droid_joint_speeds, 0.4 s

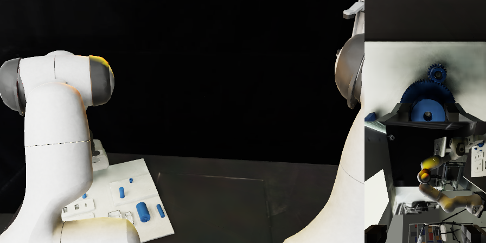R joints 7 6 -44 -95 67 32 17, 401 -310 615, -40 91 -10, 4 -10 -99, 78. L joints 11 35 6 -122 -10 157 48, 535 421 33, 1 0 -100, 37 -93 1, 33. Camera -387 31 880, 84 3 -54, 4 -100 0

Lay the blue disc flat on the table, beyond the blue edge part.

[0.00, 0.00, 0.00, 0.00, 0.00, 0.00, 0.00, 0.00, -0.01, -0.08, 0.02, -0.02, 0.02, -0.06, -0.01, 0.70]
